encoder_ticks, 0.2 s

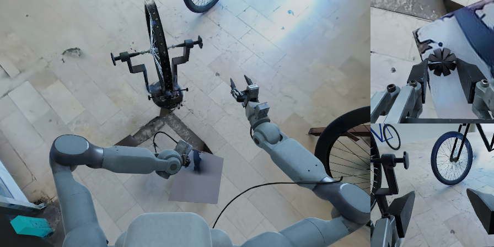R joints 1 26 -55 96 81 10 17, 699 -263 497, 95 25 -17, 25 -97 -2, 63. L joints -17 -65 85 -104 -124 20 -50, 419 -32 234, 31 -20 -93, -54 -84 0, 33. Camera 73 -27 1507, 38 0 -92, -1 -100 0
2060,2343,1418,3138,2964,2163,2240,63,1855,1305,3021,859,642,2270,1474,33

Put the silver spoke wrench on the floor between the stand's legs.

2060,2343,1418,3138,2964,2163,2240,64,1832,1321,3013,841,627,2285,1471,22
